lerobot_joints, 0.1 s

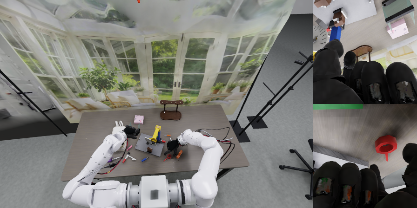R joints -18 -58 -39 -56 -66 -43 -61, 357 -138 35, -49 9 -86, -18 -98 0, 56, tips -35 -115 210, -20 -183 206, -10 -118 108, 4 -116 106, 15 -113 97. L joints 76 -37 -69 -123 36 -1 -40, 426 126 265, -12 -47 -88, 96 -26 1, 13, tips -8 147 194, -1 154 180, -8 128 111, 4 125 96, 20 119 86. Camera -103 -8 1268, 65 -3 -76, -5 -100 -1
{"right_j1.pos": -17.9, "right_j2.pos": -57.6, "right_j3.pos": -39.1, "right_j4.pos": -56.1, "right_j5.pos": -66.3, "right_j6.pos": -43.3, "right_j7.pos": -60.6, "right_grip.pos": 58, "right_thumb_x.pos": -35.3, "right_thumb_y.pos": -114.8, "right_thumb_z.pos": 209.9, "right_index_x.pos": -20.4, "right_index_y.pos": -182.7, "right_index_z.pos": 206.0, "right_middle_x.pos": -9.8, "right_middle_y.pos": -117.6, "right_middle_z.pos": 108.0, "right_ring_x.pos": 4.2, "right_ring_y.pos": -115.5, "right_ring_z.pos": 106.5, "right_little_x.pos": 15.2, "right_little_y.pos": -112.7, "right_little_z.pos": 96.6, "left_j1.pos": 76.3, "left_j2.pos": -36.6, "left_j3.pos": -69.5, "left_j4.pos": -123.1, "left_j5.pos": 35.7, "left_j6.pos": -0.7, "left_j7.pos": -40.3, "left_grip.pos": 14, "left_thumb_x.pos": -7.8, "left_thumb_y.pos": 146.9, "left_thumb_z.pos": 194.3, "left_index_x.pos": -0.9, "left_index_y.pos": 153.5, "left_index_z.pos": 180.1, "left_middle_x.pos": -7.9, "left_middle_y.pos": 128.4, "left_middle_z.pos": 111.2, "left_ring_x.pos": 4.3, "left_ring_y.pos": 124.9, "left_ring_z.pos": 96.3, "left_little_x.pos": 20.3, "left_little_y.pos": 118.7, "left_little_z.pos": 86.2}

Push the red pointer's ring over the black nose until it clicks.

{"right_j1.pos": -18.5, "right_j2.pos": -58.1, "right_j3.pos": -39.5, "right_j4.pos": -55.3, "right_j5.pos": -66.2, "right_j6.pos": -42.8, "right_j7.pos": -60.9, "right_grip.pos": 58, "right_thumb_x.pos": -35.3, "right_thumb_y.pos": -114.7, "right_thumb_z.pos": 209.9, "right_index_x.pos": -20.4, "right_index_y.pos": -182.7, "right_index_z.pos": 206.0, "right_middle_x.pos": -9.7, "right_middle_y.pos": -117.6, "right_middle_z.pos": 108.1, "right_ring_x.pos": 4.2, "right_ring_y.pos": -115.5, "right_ring_z.pos": 106.5, "right_little_x.pos": 15.1, "right_little_y.pos": -112.8, "right_little_z.pos": 96.4, "left_j1.pos": 76.3, "left_j2.pos": -36.6, "left_j3.pos": -69.5, "left_j4.pos": -123.1, "left_j5.pos": 35.7, "left_j6.pos": -0.7, "left_j7.pos": -40.3, "left_grip.pos": 17, "left_thumb_x.pos": -7.2, "left_thumb_y.pos": 147.2, "left_thumb_z.pos": 194.1, "left_index_x.pos": -0.7, "left_index_y.pos": 152.9, "left_index_z.pos": 179.7, "left_middle_x.pos": -8.0, "left_middle_y.pos": 128.5, "left_middle_z.pos": 111.1, "left_ring_x.pos": 4.3, "left_ring_y.pos": 124.9, "left_ring_z.pos": 96.3, "left_little_x.pos": 20.3, "left_little_y.pos": 118.7, "left_little_z.pos": 86.2}
